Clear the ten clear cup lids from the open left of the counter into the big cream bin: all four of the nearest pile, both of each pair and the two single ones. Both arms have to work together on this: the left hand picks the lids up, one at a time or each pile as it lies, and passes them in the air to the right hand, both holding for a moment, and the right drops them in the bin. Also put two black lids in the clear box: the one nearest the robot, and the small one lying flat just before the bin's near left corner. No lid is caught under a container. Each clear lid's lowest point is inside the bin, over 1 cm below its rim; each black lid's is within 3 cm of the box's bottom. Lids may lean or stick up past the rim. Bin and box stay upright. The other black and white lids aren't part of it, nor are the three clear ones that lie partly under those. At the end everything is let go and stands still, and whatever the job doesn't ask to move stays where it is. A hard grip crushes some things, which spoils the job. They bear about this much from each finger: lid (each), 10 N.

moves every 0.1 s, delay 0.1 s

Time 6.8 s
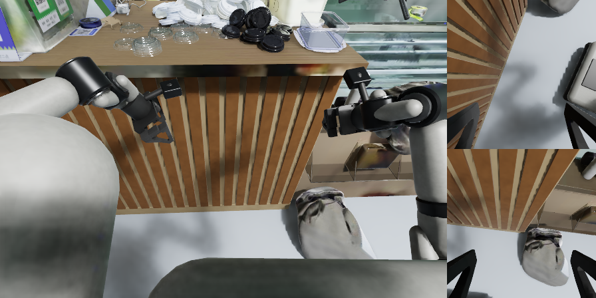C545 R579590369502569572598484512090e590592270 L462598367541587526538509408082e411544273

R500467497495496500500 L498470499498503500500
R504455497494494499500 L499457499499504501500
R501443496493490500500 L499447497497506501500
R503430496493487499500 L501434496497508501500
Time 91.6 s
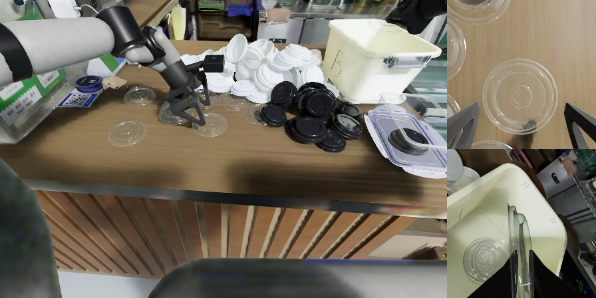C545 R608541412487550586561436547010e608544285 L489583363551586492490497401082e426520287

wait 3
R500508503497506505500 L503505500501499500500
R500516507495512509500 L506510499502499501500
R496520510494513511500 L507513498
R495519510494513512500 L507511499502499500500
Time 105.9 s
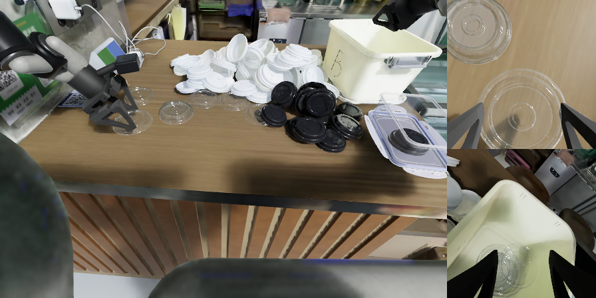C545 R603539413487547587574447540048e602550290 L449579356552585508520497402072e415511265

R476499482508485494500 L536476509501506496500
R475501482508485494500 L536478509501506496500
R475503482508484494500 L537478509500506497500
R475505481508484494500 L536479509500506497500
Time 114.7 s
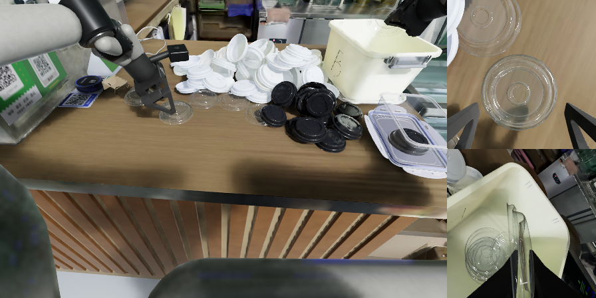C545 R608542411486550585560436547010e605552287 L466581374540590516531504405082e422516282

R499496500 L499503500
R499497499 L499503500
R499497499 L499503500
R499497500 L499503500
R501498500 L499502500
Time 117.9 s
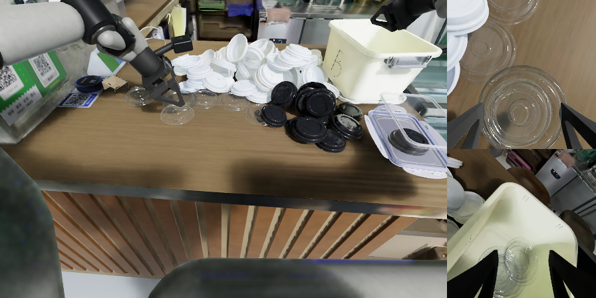C545 R601539413486547587574446541047e600553291 L473577375552585512527497404072e423518285

R473498480509483493500 L525479500501506496500
R474501480509483493500 L525479500501506496500
R473503479510483494500 L526480500500506496500
R472505479509483494500 L528480500500507496500
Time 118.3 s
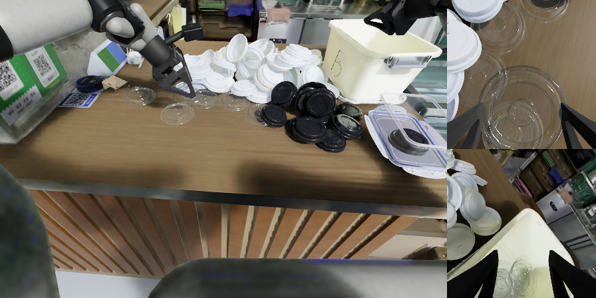C545 R591537406470536588557433547047e605561283 L482571375557582507519495402072e426518287

R472506479509484493500 L527482501500506496500
R472505478510484493500 L526483501500506496500
R473505478510483494500 L527484500500506496500
R474506478510483494500 L528484500500506496500
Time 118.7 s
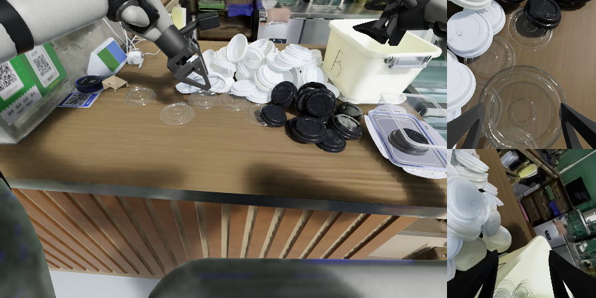C545 R581538398454527584540421547047e606568277 L492566375561579502512494401072e429518291

R473506478510484493500 L528484500501506496500
R472505477510484493500 L528484500501506496500e509505511
R473505478510484493500 L527485500500506496500e510506512
R474505478510484494500 L527487500500506497500
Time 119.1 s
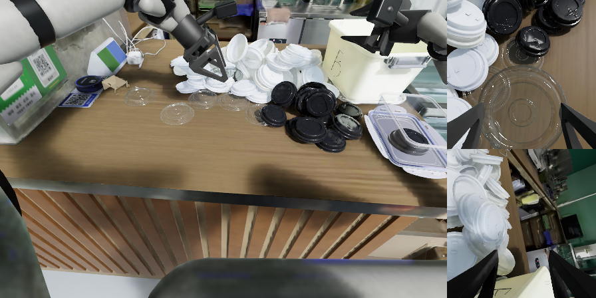C545 R570540390438521576521412542047e606571273 L503559375566575498503495400072e433519295

R474506479510483494500 L527493498498506497500
R475509480509483494500 L527492499499506497500
R475510480509484494500 L527489500500506496500
R474507480510484493500 L527488500500506496500
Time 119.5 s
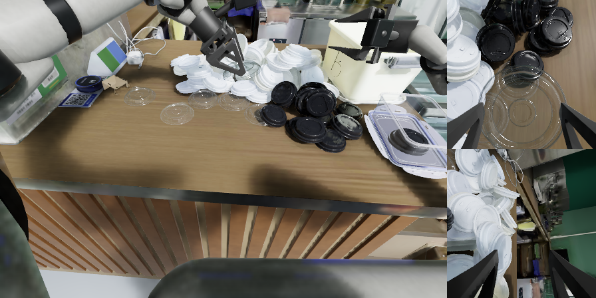C545 R560542382424518563504405531047e606572273 L513557375569572492496493400072e438521299

R474508482510484493500 L527488501500506496500
R474506483511484493500 L527489500500506497500
R472504485511484494500 L528488500500507497500
R470505488511484494500 L528488500500507496500
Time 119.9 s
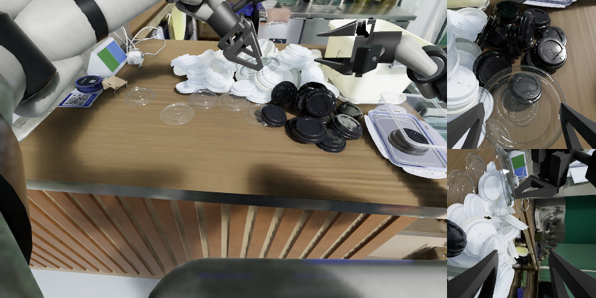C545 R549546375414519547488402517047e605571275 L523554375571569486488492401072e444522303

R470505495507491497500 L524487500501506496500
R473503501503497500500 L518490499501505497500
R477503502 L513492500500504498500
R485502500 L507494501
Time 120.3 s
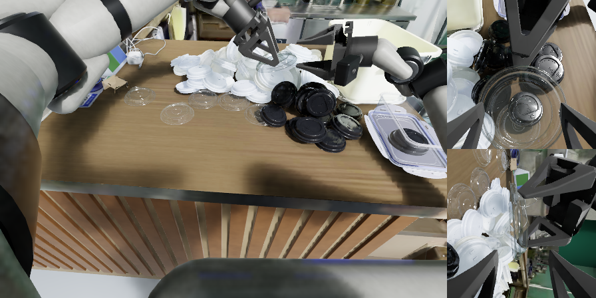C545 R539549374410520539482402508047e601572280 L531552375573565480481492402072e449523306

R488500501 L504495500
R487502502 L501495500
R486502502 L500495500
R489499502 L500495500
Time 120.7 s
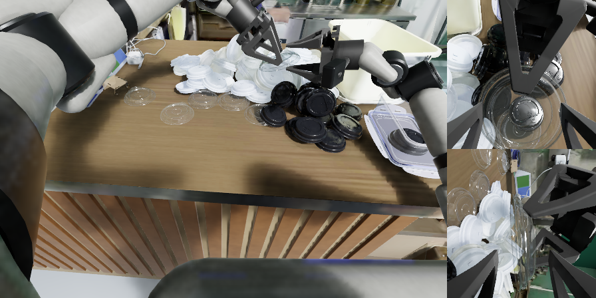C545 R535551375410520539482402508047e598574281 L532551375573564479479492403072e451524307

R491498502 L500496500
R491499502 L500498500
R491500502
R492499502
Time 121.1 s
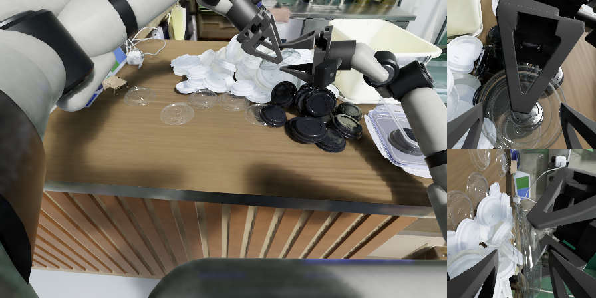C545 R532552376410520539482402508047e597575283 L532550375573565479479492403072e451523307

R495499501500500500482
R498499501499500500482
R498499501500500500476 Le501493498
R498500500500500500487 Le501493498
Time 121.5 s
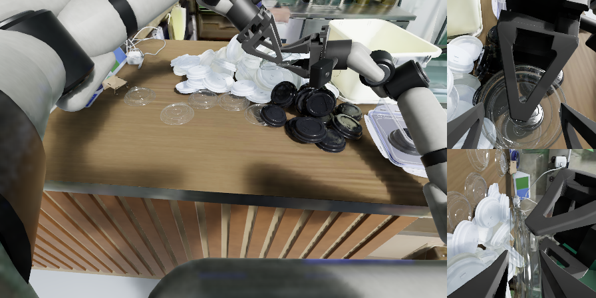C545 R530551376410520539482402508025e596575283 L532550375573565479479492403072e451523307

R499500500500500500488
hold
hold
hold
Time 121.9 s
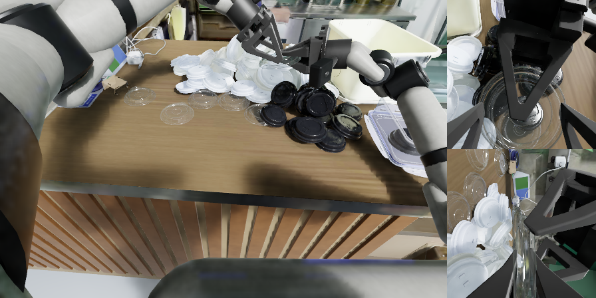C545 R530551376410519539482402508011e596575283 L532550375573565479478492403072e452522306

hold
hold
hold
hold
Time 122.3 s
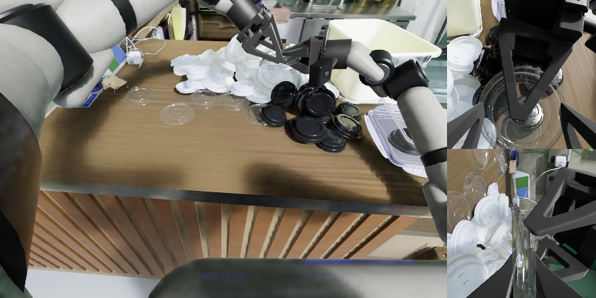C545 R530551376410519539482402508011e596575283 L533550375573565479479492403072e452522306

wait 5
L500498500501500500511
R499499500 L500498500500500500511
R507496502496505502500 L491497501500497503507
R516492503494511503500 L483498501500495505500
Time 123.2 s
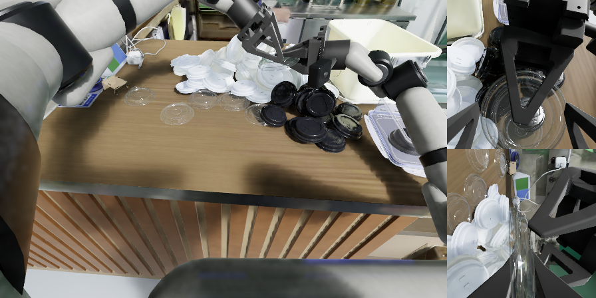C545 R530551377410519539483402509010e596575283 L532549375573565480479493402082e451521306

R526488505493513504500 L471499501501494506500
R532491508492514504500 L466501500501494506500
R533491510491514503500 L463505500501493507500
R531490510492513503500 L462507499501493507500
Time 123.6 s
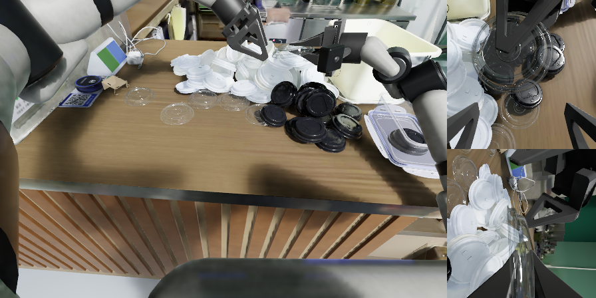C545 R539547379417518553492403521010e599576278 L522549376570570487488494401082e446518303

R532490512492513503500 L464508497501494506500
R532491513492514504500 L464509497501493506500
R532491513492513504500 L464510496500493507500
R531492513492513504500 L464510496500494507500
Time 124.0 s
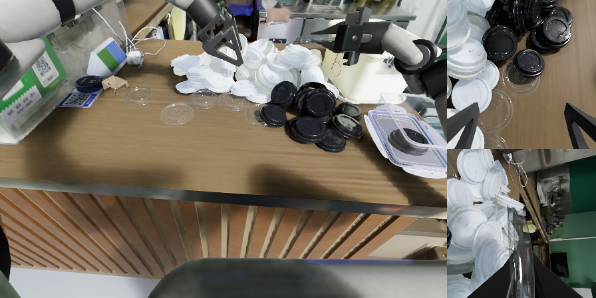C545 R552543385427521565502405532010e602576275 L508552376565576494497495400082e438515297

R532493514492513503500 L465510496501494506500
R530492514492513503500 L465512496501493506500
R531492515492513503500 L464514495500493506500
R531489515493513504500 L465514496500494506500
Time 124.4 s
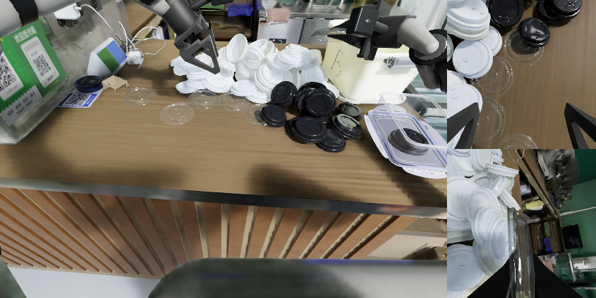C545 R564543390439526575514411543010e603574275 L495556375559581501506497400082e432513291

R532489516494514504500 L466515496501494506500
R534493517493514504500 L467516495501494507500
R534495517492514503500 L466518495501493507500
R534494516492514503500 L466519495500493507500
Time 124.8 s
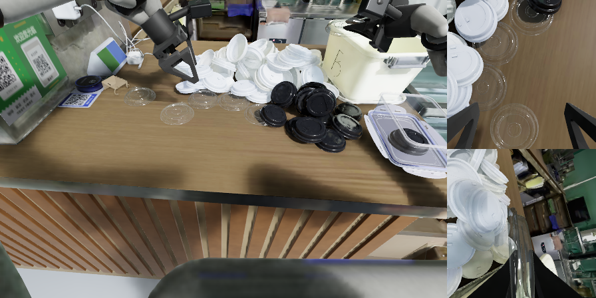C545 R575541396451530582528417548010e604571277 L482561374552585507514500401082e427512286

R533494516493514503500 L467521495500494506500
R532497517492513503500 L468522496500494506500e489506490
R533499517492513503500 L471525496500494506500e490508492
R533496516492514503500 L474530496500493506500
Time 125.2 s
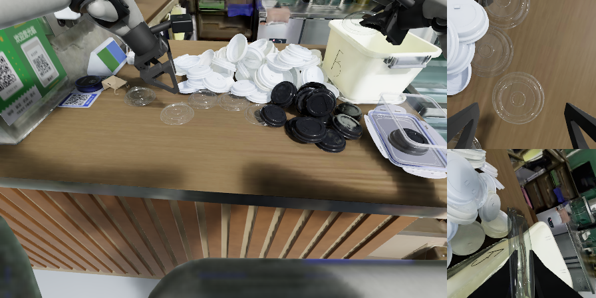C545 R588540403465538586541424550010e604566281 L470567373544589513523503403082e424512282

R520495509496509502500 L484520497500496504500
R517496507497507502500 L493519498499497504500
R520500509496508502500 L497519500499497504500
R523500510495509502500 L499522499499496504500
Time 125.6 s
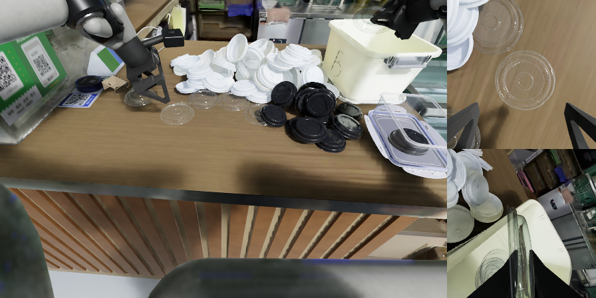C545 R596541407475543587550429550010e604561284 L463573374537591518529507405082e422513280

R512496505497505502500 L502516498
R510496504498504502500 L505512499499500499500
R511499504498505501500 L506511500499500497500
R512502504497505501500 L506513500498500497500
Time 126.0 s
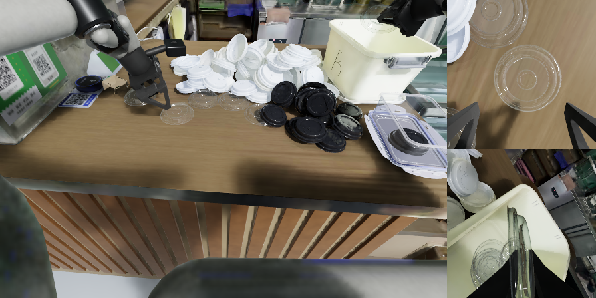C545 R602541409481547586555432549010e604557286 L463578374535592519532507406082e422515281

R510499504498504501500 L506511500
R510497504498504501500 L504508501500500498500
R510498503498504501500 L504508501500499497500
R509499503498504502500 L503509500499499497500
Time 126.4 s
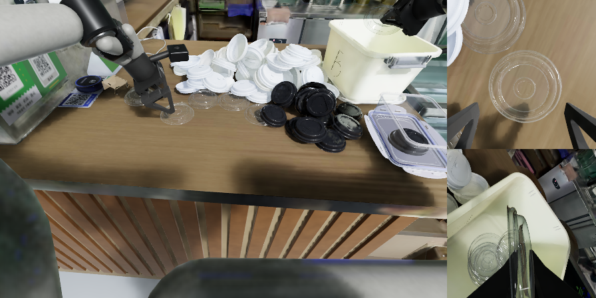C545 R605541411484549586558434548010e603555288 L465581374538591518532506405082e422517282

R508500503499503501500 L502508500
R505499501 L501505500
R502499500 L502503500
R502498500 L501502500
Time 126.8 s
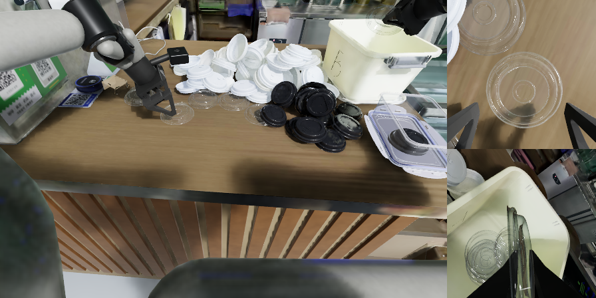C545 R607542412486550585560436548010e603554288 L466583374539590518533505406082e422518283

R502498500 L501502500
R502498500 L501503500
R502498500 L501503500
R502498500
R502499500
hold
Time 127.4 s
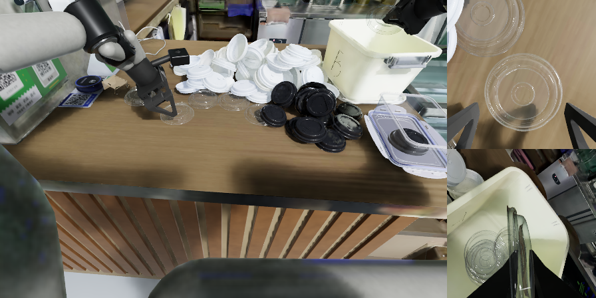C545 R607542412486550585560436547010e602554289 L466584374540590517533504406082e422519283

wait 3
R503507504497506505500 L504503500500500498500
R507515509495512510500 L508506501499499496500
R506519512494514512500 L509510501499499495500
R503519512494514512500 L508511502499499495500
R504517512494514512500 L505510502500499496494
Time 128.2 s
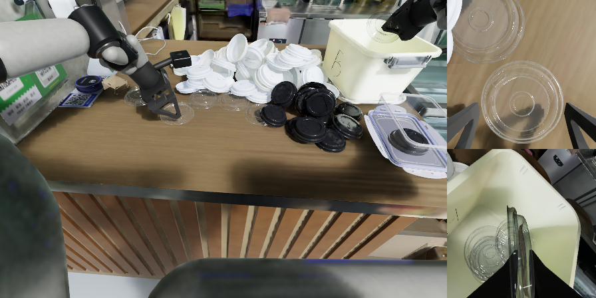C545 R611548414493555583575448541010e598553293 L468586375544588517534502406082e422520284

R504515512495514512500 L504508502500500497494
R500508508497508507538 L503504501500500498491
R497500503500502503538 L501501500500500499495
R499495501501500500526
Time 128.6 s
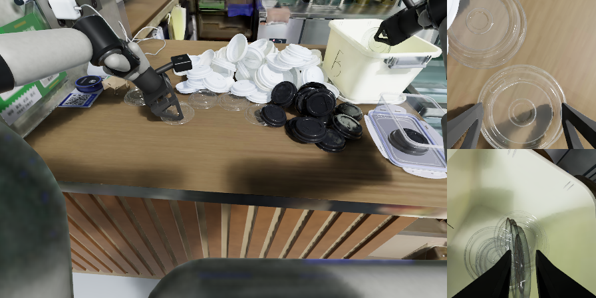C545 R612554418498560580586460532032e592551298 L470589376546587518535501406073e422523285

R500498500500500500506
R500498500
R500498500
hold
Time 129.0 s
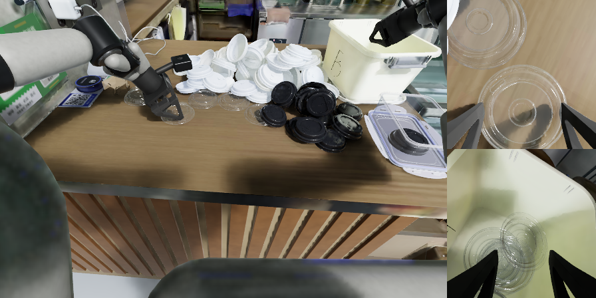C545 R611554418497559580586460532048e592550298 L470589376547587518535501406072e422523285

R497490498 L501494499
R494481497 L501488500
R488472494505494497500 L503479500500503499500
R479468492510486494500 L506472499499505498500
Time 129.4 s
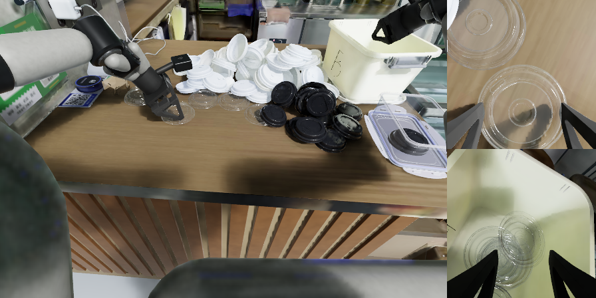C545 R611550417498559581586460531048e593550298 L470588375547586517534499406072e422522285

R477477488511483493500 L511466501500506497500
R480493484509484494500 L514468502501506496500
R476499482508484493500 L518474501500506496500
R473497481509484493500 L522477500500506496500
